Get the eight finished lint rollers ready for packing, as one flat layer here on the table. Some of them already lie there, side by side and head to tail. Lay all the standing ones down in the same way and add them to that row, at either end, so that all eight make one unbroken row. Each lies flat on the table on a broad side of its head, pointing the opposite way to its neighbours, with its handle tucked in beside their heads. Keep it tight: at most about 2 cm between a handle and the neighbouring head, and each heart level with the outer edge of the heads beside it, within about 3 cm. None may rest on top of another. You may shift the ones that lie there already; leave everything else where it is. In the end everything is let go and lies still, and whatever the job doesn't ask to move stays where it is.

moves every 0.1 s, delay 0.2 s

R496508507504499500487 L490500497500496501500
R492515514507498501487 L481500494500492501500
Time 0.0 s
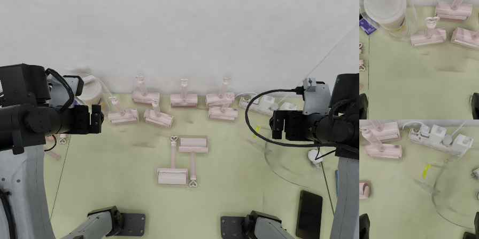C567 R571630303504587548600496499098 L434631306501589546600500497098

R486524523512497501480 L470500490500487502500
R483522531517497501487 L464500487500484502500
R485514532519498501493 L469499488500486502500
R486510535521498501487 L469497486500486503500
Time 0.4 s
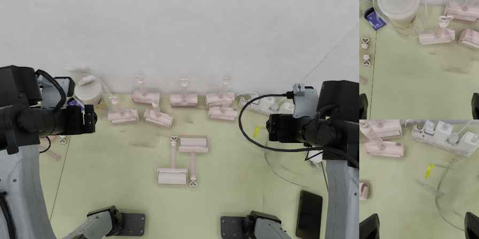C567 R569639305502587549600497501077 L427632304497589545600501506098

R485510537523498502487 L467497485500485503500
R487508532521498502493 L471497487500487503500
R485509532521498502500 L468496485500485503500
R484508535524498502500 L466496484501484503500
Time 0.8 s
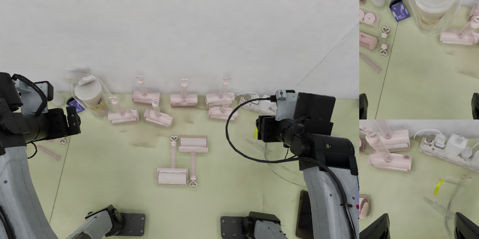C567 R564649311500581559600497504061 L416632301487589543597503522098

R485503529521498502500 L472496487501487503500
R485505529522498502500 L470495487501486503500
R485503531524498502500 L469495488501486503500
R481510529525498502500 L475495492502489502500
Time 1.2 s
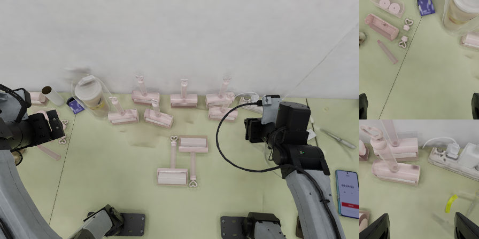C567 R559659317497573568600498507061 L406632295479590539593506537098

R481510528525498503500 L484495497502493502500
R482504527527498503500 L493494503502497502500
R485500526526499503500 L497493504503499502500
R489492522522500502500 L497493505503499502500
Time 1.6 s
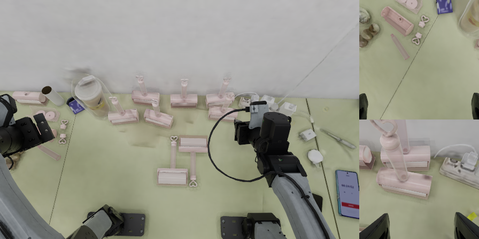C567 R553670322492561579599498512061 L400633292474590536588507547098

R490487519521500502500 L497493505503499502500
R491485517520500502500 L497494504502499502500
R491491512517500503500 L498495503
R493493510514500502500 L499498502
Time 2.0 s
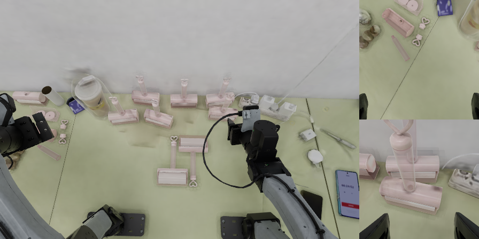C567 R549673325489549587599497514061 L399631292473589537588507548098

R494491508514500502500
R494490508513500502500
R494491506512500502500
R494492505512500502500
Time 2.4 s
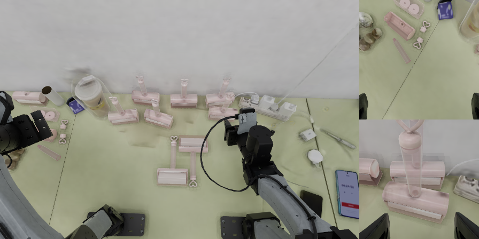C567 R547676326488542590599497515061 L399631293472589537587507548098

R495491504511500502500
R497490504509501502500
R498487505508501502500
R499487505507501502500
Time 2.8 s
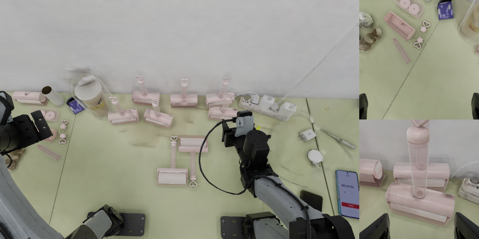C567 R546677326487538591599497516061 L399631293472589537588507548098

R499490504505501502500
R499493503504501501500
R499494502503501501500
R500495502
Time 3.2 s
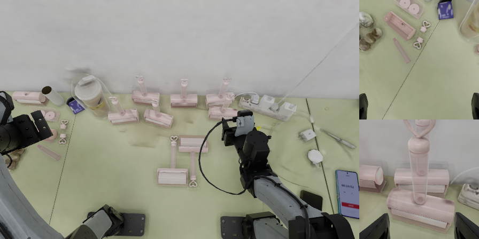C567 R545675327487535593599497515061 L399631293472589537588507548098

R500497501
hold
hold
hold
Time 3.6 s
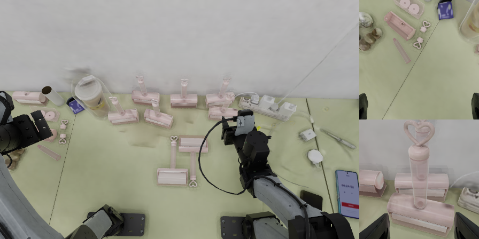C567 R545674327487532594599497514061 L399631293472589537588507548098

hold
R499504506
R498506513
R496508521
R495501529
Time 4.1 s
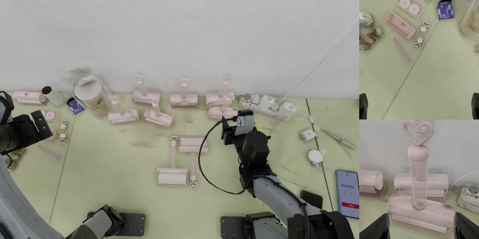C567 R545676327488533593599497514061 L399631293472589537588507548098

R494493535505500501500
R494490536506500501500
R495491531506500501500
R496492527505500501500
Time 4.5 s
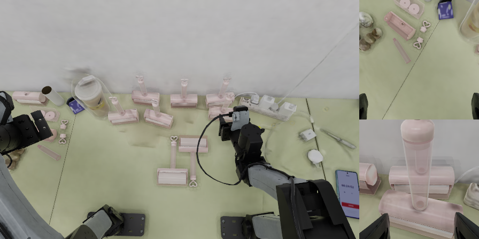C567 R544682335488537592599497514061 L399631293472589537588507548098

R497493521504500501500
R497491518504500501500
R498491514504500500495
R498491512503500500495
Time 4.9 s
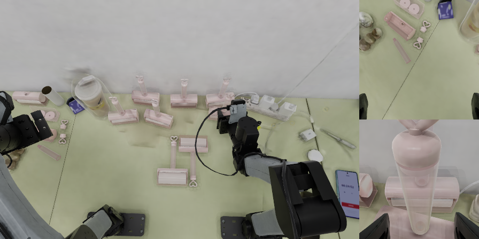C567 R543683340488536592599497514061 L399631293472589537588507548098

R498492510503500500489
R499492508503500500491
R499492507503500500495
R499493507
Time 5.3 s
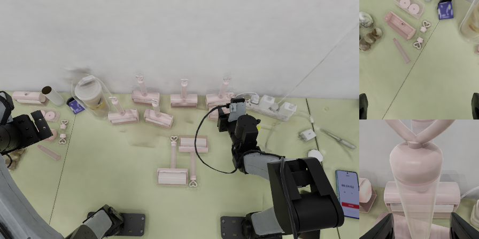C567 R543682342488535593599497514050 L399631293472589537588507548098

R499493507
R499494506
R499495504501500500460
R500498502500500500460
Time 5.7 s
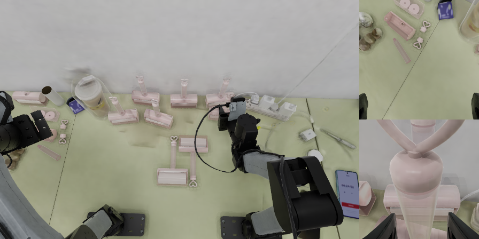C567 R543681343488533594599497514048 L399631293472589537588507548098

R500499500500500500472
R500500500499500500481
R500500500500500500481
R500500500500500500481
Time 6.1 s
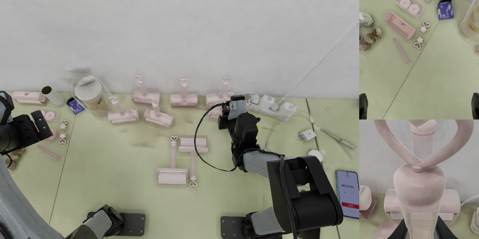C567 R543681344488533594599497514020 L399631293472589537588507548098

R500494498
R499488497
R498477495
R496466493
R497469496
R499480498
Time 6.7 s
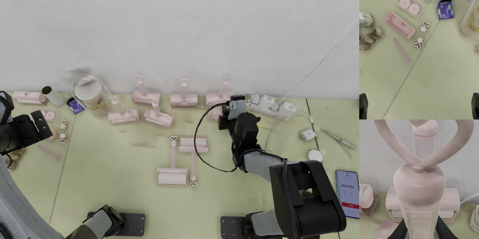C567 R542678343488534593599497514020 L399631293472589537588507548098

R501496499
R501502498
R501498499
R501496499
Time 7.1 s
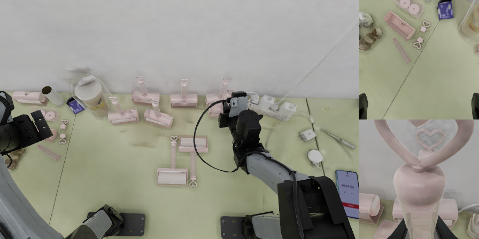C567 R542673342487533594599497514020 L399631293472589537588507548098

R500495500
R500494500
R500494500
R500495500
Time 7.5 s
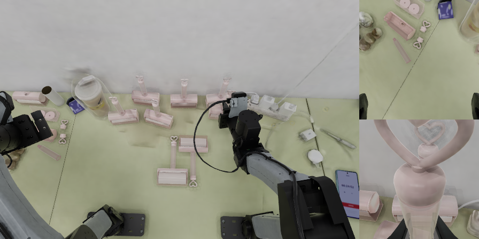C567 R542673342488534593599497514020 L399631293472589537588507548098

R500497500
hold
hold
hold
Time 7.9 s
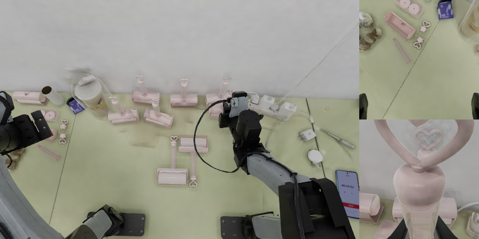C567 R542672342488533594599497514020 L399631293472589537588507548098

R494498498500496496490
R487495495499493492490
R478493493498488486490
R471492492497485482490
R469495493497483479490
R469501492495482477490
R470506492494482475490
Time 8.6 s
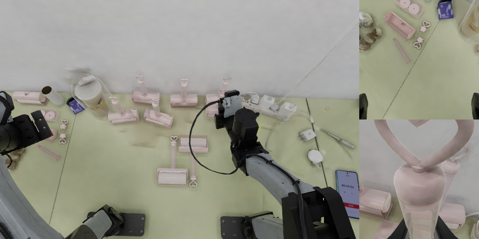C567 R533667340481535592595485526020 L399631293472589537588507548098

R470507492494482475490
R471507492495482475490
R472508492495482474490
R474510492495482474490
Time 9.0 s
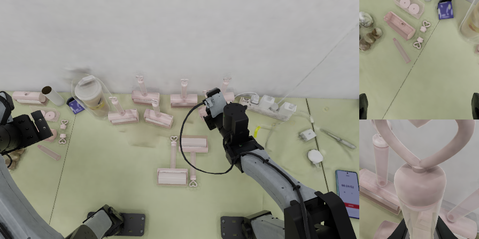C567 R522666339472542586584467543020 L399631293472589537588507548098

R475512492495482474490
R476516491494483473490
R477520490493483472490
R478521489492483472490
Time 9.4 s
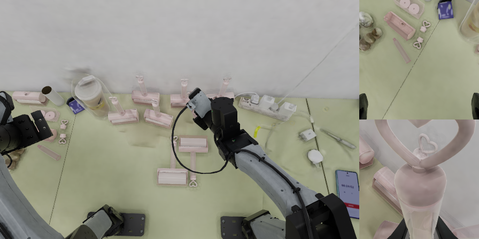C567 R513663337467548582569452555020 L399631293472589537588507548098

R480521489493482472490
R482521488493482472490
R483521486493482472490
R483522483492482472490
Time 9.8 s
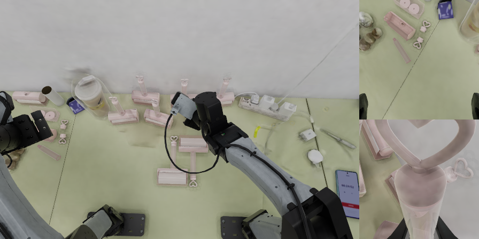C567 R504664335466557575546441566020 L399631293472589537588507548098

R484522481492482472490
R486524480491482472490
R488525478491482472490
R490525477491482472490
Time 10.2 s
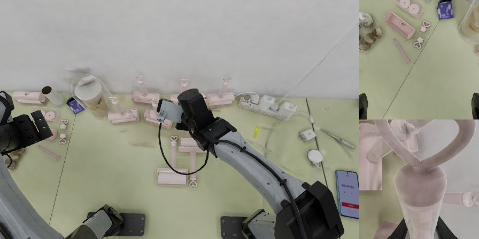C567 R496665331467567567519436574020 L399631293472589537588507548098

R491525476491482472490
R494524475491481472490
R496523474491481471490
R500523472491481471490
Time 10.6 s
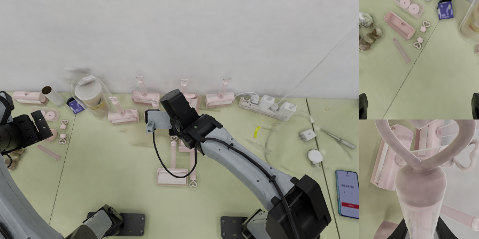C567 R489667326470576558492437577020 L399631293472589537588507548098

R502523471491481471490
R504524469490481471490
R506525469490480471490
R507526468489480471490
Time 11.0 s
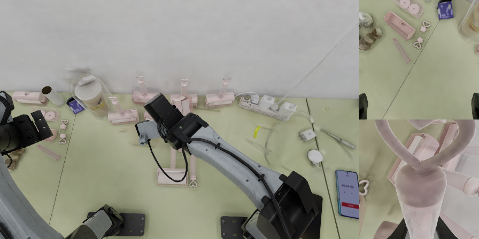C567 R484668319477583551466444576020 L399631293472589537588507548098

R508527466489480471490
R509526465490479471490
R509525464490479471490
R511524464490479471490
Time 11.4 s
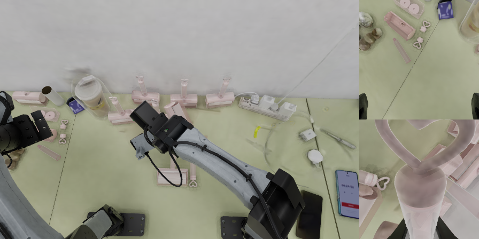C567 R482671311485589542442458569020 L399631293472589537588507548098

R511522465490479471490
R511522467491478471490
R510522469492478471490
R508523474492477471490
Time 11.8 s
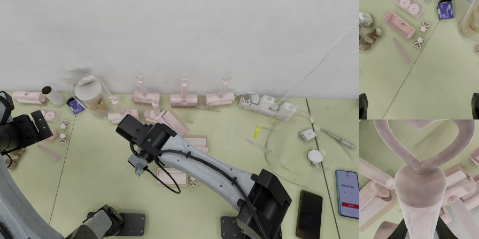C567 R479674301495593536422473557020 L399631293472589537588507548098

R506524479493477471490
R505525484493477472490
R504526487494476472490
R505527489494476472490
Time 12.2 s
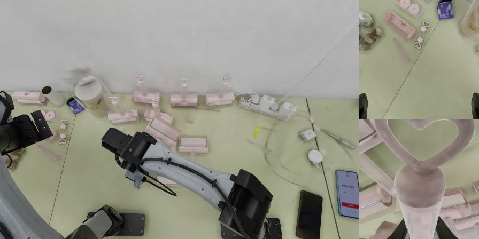C567 R474679294504594533407491537020 L399631293472589537588507548098

R506527491494478473490
R509525493494481476490
R512523495495485478490
R515521495495488480490
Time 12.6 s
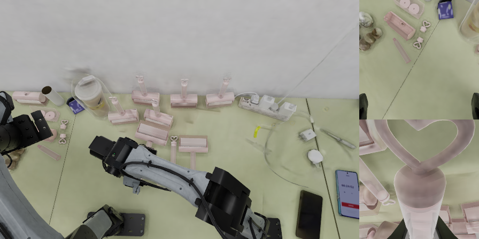C567 R469683293510594533402504519020 L399631293472589537588507548098

R515519496496490482490
R515519495496491483490
R515519495496492483490
R514520495496492483490
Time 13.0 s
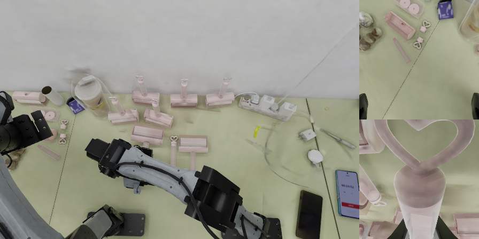C567 R467687293513593533401511509020 L399631293472589537588507548098

R515520495496493483490
R517517495496494484490
R519514495496496485490
R520512495496497486490
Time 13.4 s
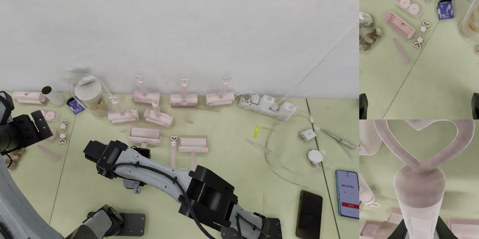C567 R466690293515593534401514504020 L399631293472589537588507548098

R520511495496497487490
R520512495496497486490
R520512495496497486490
R519511495496498488490
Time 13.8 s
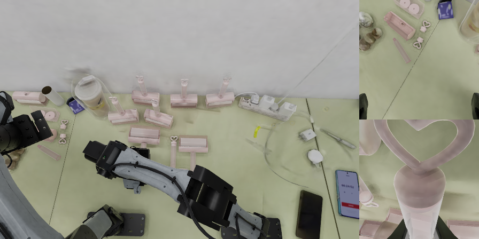C567 R466690293515593534401515503020 L399631293472589537588507548098

R516507495497499491490
R512501496498500494490
R509500498499500496490
R505501498
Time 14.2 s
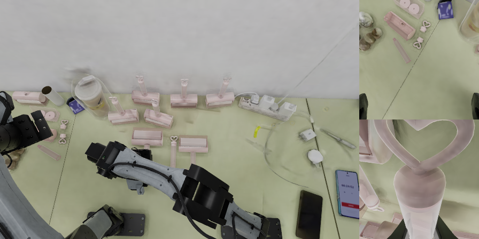C567 R469692292523592532403524500020 L399631293472589537588507548098

R503501499
hold
hold
hold
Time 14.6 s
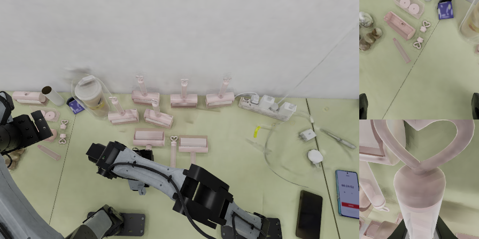C567 R471692292525592531403526500020 L399631293472589537588507548098

hold
hold
hold
hold
hold
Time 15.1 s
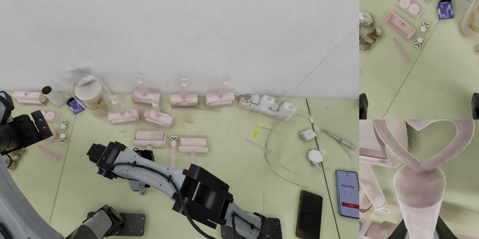C567 R471693291525592531404527500020 L399631293472589537588507548098

R499504500
R499510499
R500516499500500500490
R499519499
R499520499
R500522500
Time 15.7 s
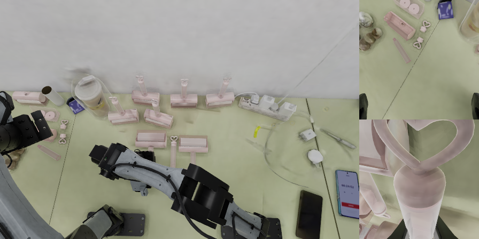C567 R472696291526592531404528500020 L399631293472589537588507548098

R501520500
R500517501
R499513502
R498510503
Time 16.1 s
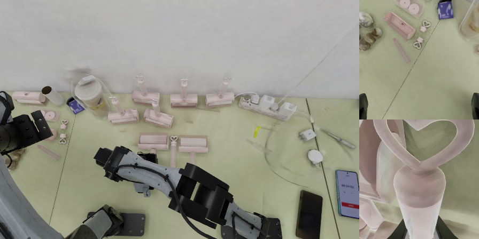C567 R474701290527591530404528500020 L399631293472589537588507548098

R498506503
R498505502
R498503501500499500515
R499503501500499500515
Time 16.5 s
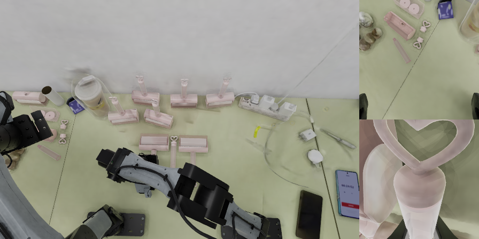C567 R474704290526592531404527500020 L399631293472589537588507548098

R499502501500500500513
R499503501
R499503500
R499503500
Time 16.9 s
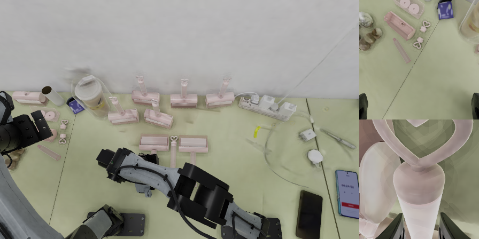C567 R474704290526591531404527500034 L399631293472589537588507548098

R498498497
R496494495
R494484493
R492475490
R493479491
R497486492
R502492494
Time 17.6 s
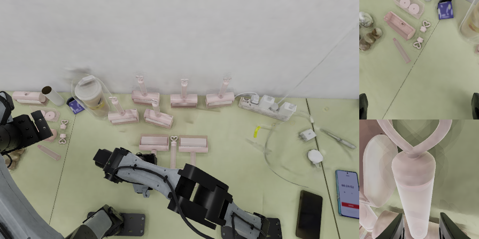C567 R472700290525591532404527499034 L399631293472589537588507548098

R502494496
R500494497
R499494497
R498494498
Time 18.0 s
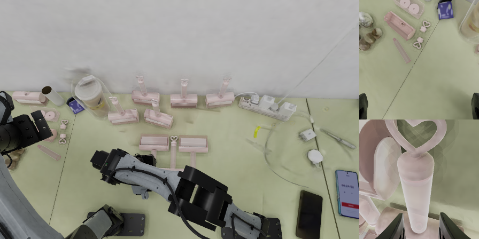C567 R472699289526591531404528499034 L399631293472589537588507548098

R498496498
R499497498
R499498498
R499498499
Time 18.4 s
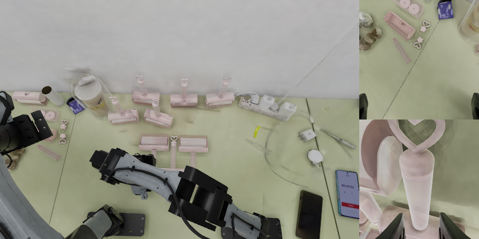C567 R472698289526591531404528500034 L399631293472589537588507548098

hold
R499498500
R499498500
R499498501
R499498500
hold
R499498501
hold
R493488502501504506500
R488477504502508512500
R482473506503512517500
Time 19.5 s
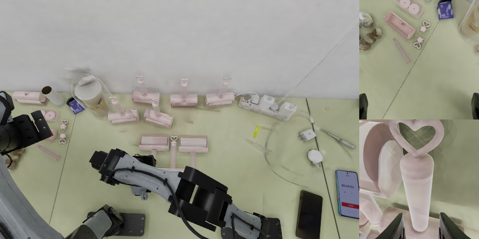C567 R472698288526592531404528500034 L399631293472589537588507548098

R481474507504515520500
R480482508503517522509
R480490508503518522509
R479495510502519523514
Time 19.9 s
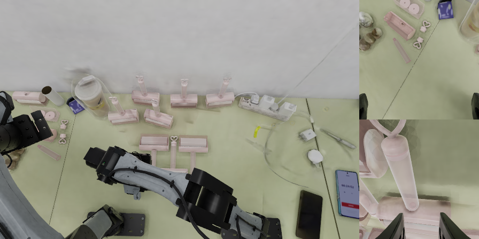C567 R467691288516594531401513510035 L399631293472589537588507548098

R480498511502520523509
R480500511502520523514
R479500512502520524509
R478498513502520525505
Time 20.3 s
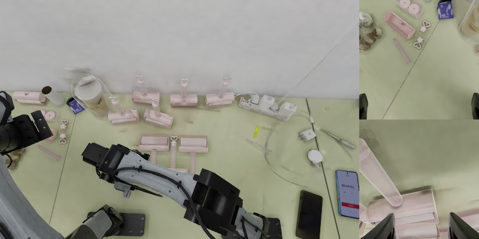C567 R461688290502595533404493526053 L399631293472589537588507548098

R478497514502520525500
R476496516502521526500
R476496516502521526500
R476496516502520527500
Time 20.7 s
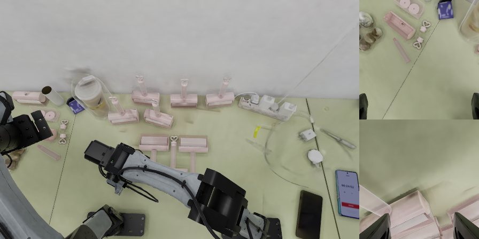C567 R456688292490593535413475543059 L399631293472589537588507548098

R477494516502520527500
R477492517502520528500
R476490519503520529500
R477490520503520529500
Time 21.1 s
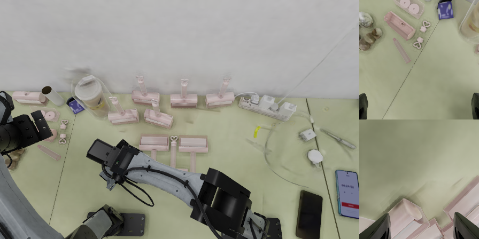C567 R451688295479589539429458556059 L399631293472589537588507548098

R478489521503520529500
R478488521503520530500
R479487522503520530500
R480485523503520530500
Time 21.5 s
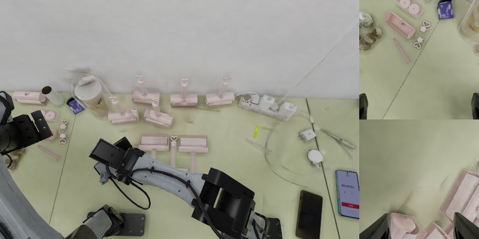C567 R447688298468583545450445567059 L399631293472589537588507548098

R481484524504521531500
R483483524504521531500
R484482524504521531500
R485480525505521531500
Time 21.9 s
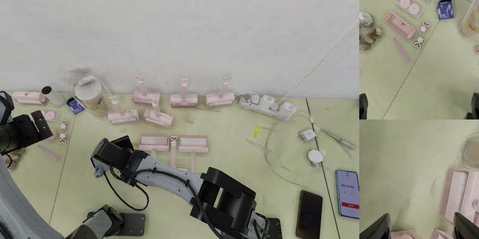C567 R443688302460576551474437573059 L399631293472589537588507548098

R486480525505521532500
R488482524505521532500
R490484524504520531500
R491485523504520531500
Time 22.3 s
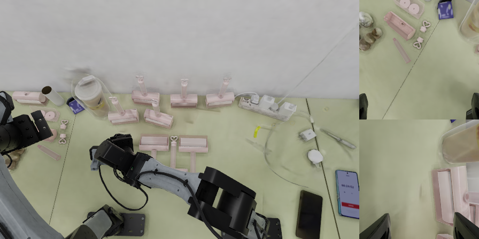C567 R440686306453563562506433574059 L399631293472589537588507548098

R492488522504520531500
R495493522503520531500
R496498521503520530500
R499501520502519529500
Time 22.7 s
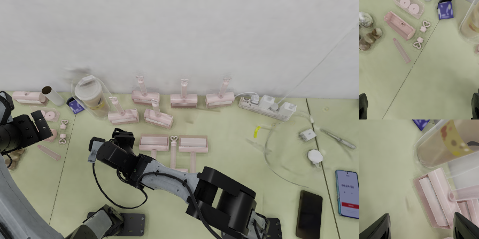C567 R439681310451552570531435570059 L399631293472589537588507548098

R500500519503519530500
R503499519503519530500
R503497519503519531500
R505498518503519531500
